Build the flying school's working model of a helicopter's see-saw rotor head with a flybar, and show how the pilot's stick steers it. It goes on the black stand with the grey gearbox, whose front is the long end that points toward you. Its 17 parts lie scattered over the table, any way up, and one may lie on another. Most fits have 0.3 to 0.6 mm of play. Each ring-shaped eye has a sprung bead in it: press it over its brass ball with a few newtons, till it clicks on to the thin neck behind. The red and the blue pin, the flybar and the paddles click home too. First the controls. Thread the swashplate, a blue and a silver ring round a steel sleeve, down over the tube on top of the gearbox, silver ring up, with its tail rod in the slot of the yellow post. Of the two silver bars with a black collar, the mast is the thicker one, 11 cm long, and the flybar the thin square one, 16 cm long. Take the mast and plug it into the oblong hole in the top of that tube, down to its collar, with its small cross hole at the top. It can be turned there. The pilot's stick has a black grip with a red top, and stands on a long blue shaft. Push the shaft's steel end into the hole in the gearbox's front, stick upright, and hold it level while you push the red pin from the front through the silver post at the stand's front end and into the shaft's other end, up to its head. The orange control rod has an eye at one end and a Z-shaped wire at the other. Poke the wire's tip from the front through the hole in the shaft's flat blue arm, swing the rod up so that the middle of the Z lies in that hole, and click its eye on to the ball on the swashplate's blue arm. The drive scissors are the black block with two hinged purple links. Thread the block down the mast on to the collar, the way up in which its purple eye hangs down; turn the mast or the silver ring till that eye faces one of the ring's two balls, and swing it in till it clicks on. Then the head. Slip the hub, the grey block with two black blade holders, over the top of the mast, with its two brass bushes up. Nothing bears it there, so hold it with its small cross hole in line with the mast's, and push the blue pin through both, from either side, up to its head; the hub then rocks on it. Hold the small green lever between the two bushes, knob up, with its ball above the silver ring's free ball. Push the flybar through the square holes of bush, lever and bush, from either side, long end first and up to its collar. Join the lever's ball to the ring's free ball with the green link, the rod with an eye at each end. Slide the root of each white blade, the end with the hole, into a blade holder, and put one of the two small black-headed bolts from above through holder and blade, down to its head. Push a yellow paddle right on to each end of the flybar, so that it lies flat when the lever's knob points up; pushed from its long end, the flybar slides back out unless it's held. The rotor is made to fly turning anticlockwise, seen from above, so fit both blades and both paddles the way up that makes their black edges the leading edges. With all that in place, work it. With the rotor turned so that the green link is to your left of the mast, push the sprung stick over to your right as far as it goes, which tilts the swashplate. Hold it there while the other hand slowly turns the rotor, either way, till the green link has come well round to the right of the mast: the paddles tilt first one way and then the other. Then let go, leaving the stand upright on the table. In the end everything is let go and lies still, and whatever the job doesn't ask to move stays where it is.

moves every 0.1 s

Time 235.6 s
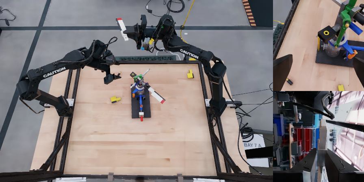C566 R477651393402484488516401501010 L470696367569571511513503401079

R501510511498500502490
R496523507502498501490
R492532506505496501490
R491545506507495501490
R492550506508494501490
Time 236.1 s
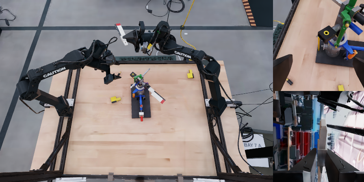C566 R475666396403482482519402497010 L470696367569571511513503401079

R494552503508494501490
R495551501508494500490
R496546493506492498490
R496543486504490496490
R497542476501487494490
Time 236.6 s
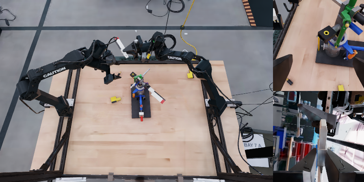C566 R473689392407487466517402490010 L470696367569571511513503401079

R498544471500484492490
R500540470499484491490
R502537471500485492490
R502525480500490495490
R502515487500493497490
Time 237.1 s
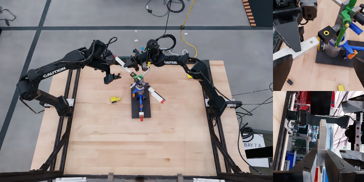C566 R473706379416497445508400494010 L470696367569571511513503401079

R501506495500497499490
R500502499
hold
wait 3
R502501501
R503501500499499500490
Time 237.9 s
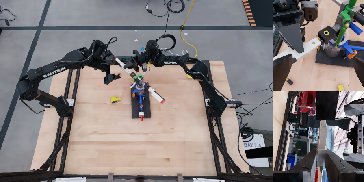C566 R474707378417497444507400494011 L470696367569571511513503401079

R504501499
R504501497
R504501497
R504500497
R504499496
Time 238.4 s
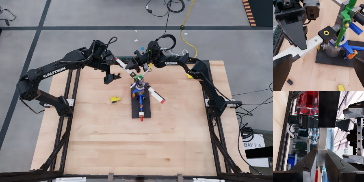C566 R476708377418497443507400495011 L470696367569571511513503401079

R503500497
R503500498
R503500498
R502499499
hold
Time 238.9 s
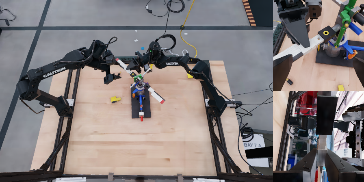C566 R477708376418497443507400495011 L470696367569571511513503401079

hold
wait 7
R502501498
R504502497
R505501495
R505501496
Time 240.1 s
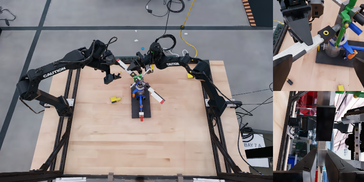C566 R479708375418497443507400495011 L470696367569571511513503401079

R504501496500501500490
R504501497
R503500498
R503500497
R503500497
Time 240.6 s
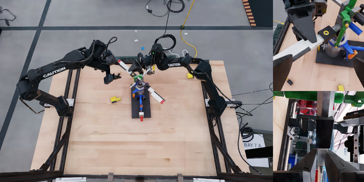C566 R480708373417497444507400495011 L470696367569571511513503401079

R503501497
hold
hold
hold
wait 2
R500500500500501500517
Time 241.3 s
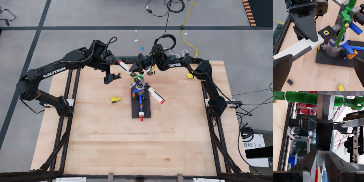C566 R481708373417497445507400495011 L470696367569571511513503401079

R500500500500501500517
R500500499500500500514
hold
hold
hold
hold
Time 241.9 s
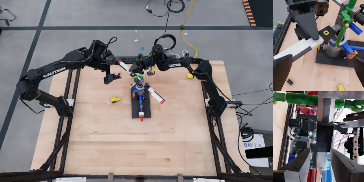C566 R481708372417497445507400495026 L470696367569571511513503401079

R505500504 L496505501500498501485
R510501507 L493511501500496501485
R518502513 L485520503500492501476
R524503516 L482524503499490501484
R521503514 L484526505499489501491
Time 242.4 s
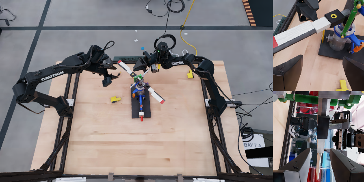C566 R488708378417496445508400495026 L464704368566572518524502403051

R515501511 L488524507499490501500
R506500505 L494527513499488501500
R502501502 L499529517500487501500
L499537522499483500500
L497543524499480500500
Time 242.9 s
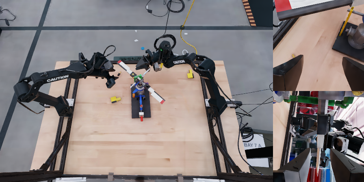C566 R491708380417496445508400495026 L462720376560573532546502411050

L494546525500477499500
L490547524501476499500
L486543519501478499500
L485537515501481498500
L489524510501487498500
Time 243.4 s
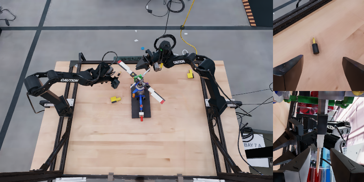C566 R491708380417496445508400495026 L456740385546572553575501434050

L492514506500492499500
L496506502500496500500
L499502501
hold
hold
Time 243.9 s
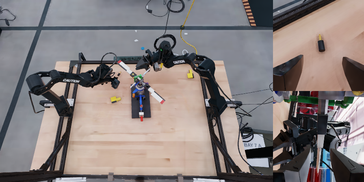C566 R491708380417496445508400495026 L455743386543571555578501437050

hold
L503504504500497500480
L506509508500495500480
L510516512500492499485
L513519516500490499495
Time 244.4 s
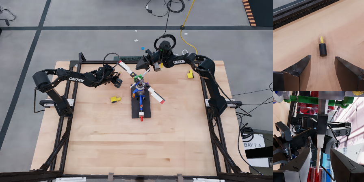C566 R491708380417496445508400495026 L457746389540571558582501442030

L512516514500493499500
L508513511500496500500
L505508507
L503505504
L501501502500500500472
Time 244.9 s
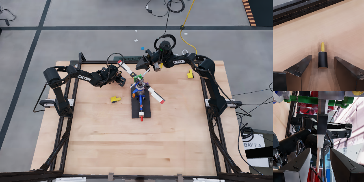C566 R491708380417496445508400495026 L461752394536571561586501449028

L500501500500501500472
L501501500500501500484
L500501500500500500489
L500500500500500500489
L500500499500500500489
L498492496
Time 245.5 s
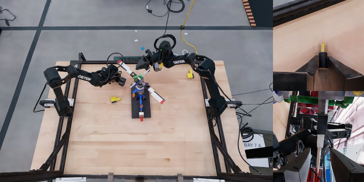C566 R491708380417496445508400495026 L461752394536571561586501448011

L496484494
L495479493
L495478492
L497487495
L499496498
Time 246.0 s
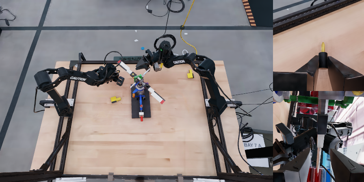C566 R491708380417496445508400495026 L459744391536571561586501448011

hold
hold
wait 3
R500500500500500500540 L495496495
R499500500500500500540 L490493490499500500490
R499500500500500500539 L480488481498499499490
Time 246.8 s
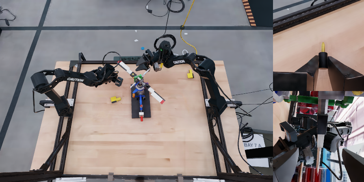C566 R491708380417496445508400495064 L456742388536571560586500449011

R499500500500500500520 L472486473497499498490
R500500501500500500508 L471489472497499498490
L474492476
L483494483497499499490
L491496489496498498490
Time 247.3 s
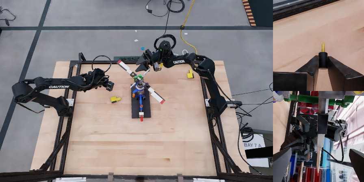C566 R491708380417496445508400495078 L445737377537573558587495451011

L502494494493496495490
L509493495489495493490
L516489496483492490490
L519486495480490488490
L520483494477488488490
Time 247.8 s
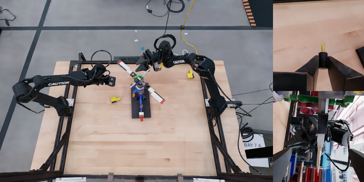C566 R491708380417496445508400495078 L450732375541579546590474464011

L520481492475487488490
L519480491474486489490
L518479491474485490490
L515478491474485492490
L514476490474485492490
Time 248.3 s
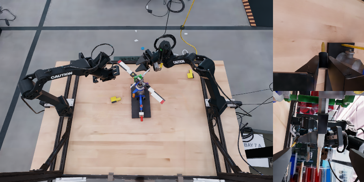C566 R491708380417496445508400495078 L459721370548586518586450509011

L513475490474484494490
L512475489474484494490
L510474488474484496490
L509473489474485496490
L508471489474485497490
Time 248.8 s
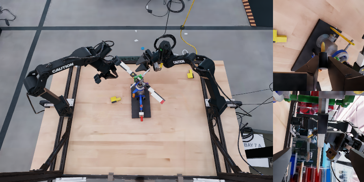C566 R491708380417496445508400495078 L464709366553585497575456550011

L508471489473484498490
L506470489474485500490
L505471489475486500490
L504476491479489500490
L504481494483491500490
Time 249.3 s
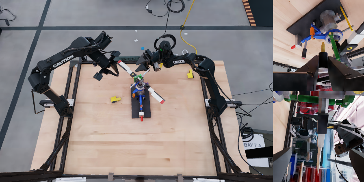C566 R491708380417496445508400495078 L468695361558577474556485582011

L508489499489494501490
L513494503493496501490
L523501508495498500490
L532504512496498500490
L537508513497498500490
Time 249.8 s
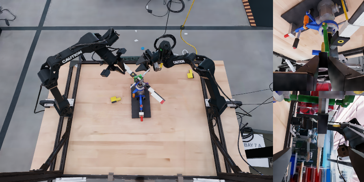C566 R491708380417496445508400495078 L478694364559575469551495586011

L537509513497498500490
L527508509
L517505506
L507502503
L502500501
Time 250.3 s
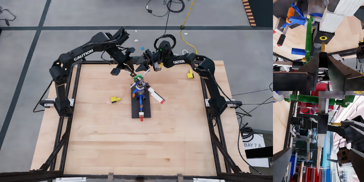C566 R491708380417496445508400495078 L488697368559574469550497587011

hold
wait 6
L501501500500501501490
L502502499500502501490
L501502500
L501502500
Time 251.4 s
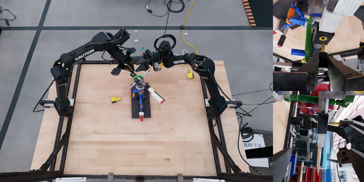C566 R491708380417496445508400495078 L489698368558575468551498586011

L500504500
L500506500
L500507500
L500506500
L500506500
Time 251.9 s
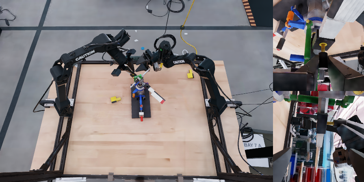C566 R491708380417496445508400495078 L488701368558575468551498586011

L500506500
L500504501
L500504500
L500505500
L500503500
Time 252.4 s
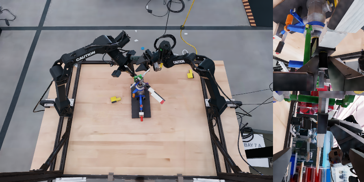C566 R491708380417496445508400495078 L488704368558575468551498586011

L500502500
L500502500
hold
hold
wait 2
L500500500500500500517
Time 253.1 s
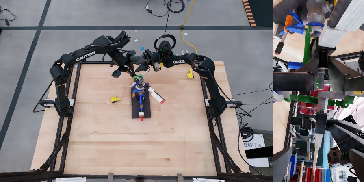C566 R491708380417496445508400495078 L488704368558575468551498586012

L500500500500500500517
L500500500500500500514
hold
hold
hold
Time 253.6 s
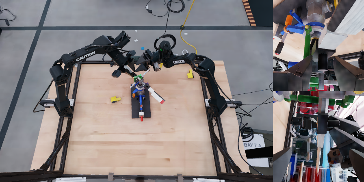C566 R491708380417496445507400495078 L488704368558575468551498586027

hold
R500498507500504499500 L497497501
R500498514500508498500 L494493503
R502500529501516495496 L490487506
R504503541500522493500 L488483507
R512507547502525489494 L490485505501501500505
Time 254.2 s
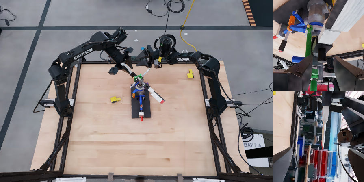C566 R492709393406504466498400494074 L484699370558575468551498586028

R517512546503525486500 L492488501502502500505
R525517541505523483495 L496494494507505501507
R530522537505522481500 L498499489511508501505
R537523530506519478500 L499501482515513501507
R542525524505516476500 L499501479519515501505
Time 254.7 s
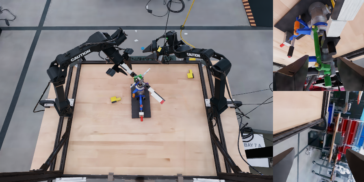C566 R506719411407538503462408492068 L483697365553581473563485576038

R546525516504513475494 L498500476522517501507
R549524510504510475494 L497499476523518502505
R552522503503507474494 L495498477523519502506
R553521498502505474500 L494497478523519501500
R553518492500502475500 L494495479524519501507
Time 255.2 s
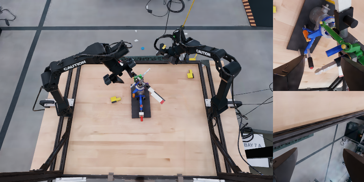C566 R532730414434573517426433495061 L481696353545589491583463541047

R553515488500500476500 L494495480524519501505
R553512484499498476494 L493493481523520501507
R552509482498497477494 L492492483523519501505
R551505479496496478494 L492492484523518501505
R551504477495495478500 L493493485523518501500
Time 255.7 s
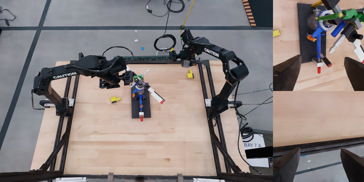C566 R558734405466594511406467492054 L477692343543589512590457494056

R544501477495494481500 L496496486522518500500
R538500478495494484500 L500500487522517500500
R530500484496496488500 L503504487523517500500
R525502489497498491500 L505505486524517501500
R522506497498500493500 L505505484524517501500
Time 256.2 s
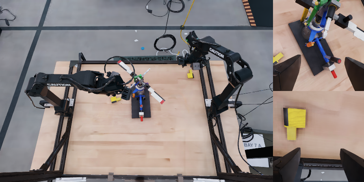C566 R574735397488599502402488486053 L478693336550581532582469451057

R524509502498502493500 L504504483525517501500
R525513505497504493500 L502503483525517500500
R527515507497506493500 L500502483526516500500
R520512505498504494500 L498501481526515500500
R514508503499503496500 L496499480526514500500
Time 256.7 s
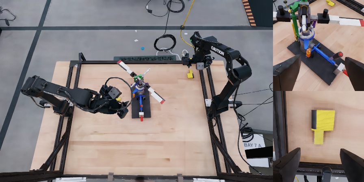C566 R585740399499600499400499493053 L478695326561563548563499422057

R506504501 L494499481524513500500
R502501501 L493499483523511500500
L495498488516507499500
L496499493510504500500
L498499498504502500500
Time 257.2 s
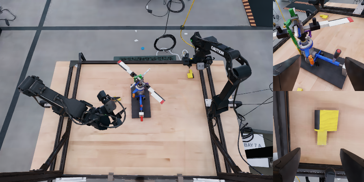C566 R586741400499600499400499494053 L475694320569548554551522417057

hold
hold
hold
hold
hold
R500504500500500500485
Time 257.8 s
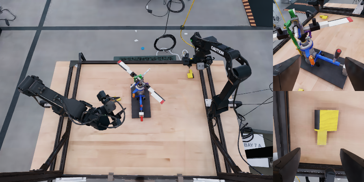C566 R586741400499600499400499494050 L475694320569548554550523417057

R500508500500500500485
R499518498500499500485
R498524498500499500493
R498524498
R499521498
